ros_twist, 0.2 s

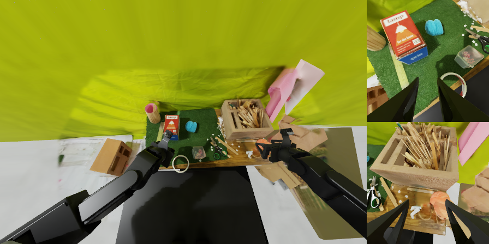R 403 -352 86, 70 14 -70, 18 -98 -1, 76. L 383 95 77, 52 -30 -80, -50 -86 0, 37. Base. Camera 220 27 605, 50 0 -87, 0 -100 0

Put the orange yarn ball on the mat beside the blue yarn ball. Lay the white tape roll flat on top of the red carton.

right_twist: {linear: {x: -0.002, y: -0.040, z: -0.036}, angular: {x: 0.05, y: -0.01, z: 0.02}}
right_gripper: {position: 0.077}
left_twist: {linear: {x: -0.028, y: -0.010, z: -0.035}, angular: {x: 0.05, y: 0.00, z: -0.01}}
left_gripper: {position: 0.038}
cmd_vel: {linear: {x: 0.000, y: 0.000}, angular: {z: 0.00}}
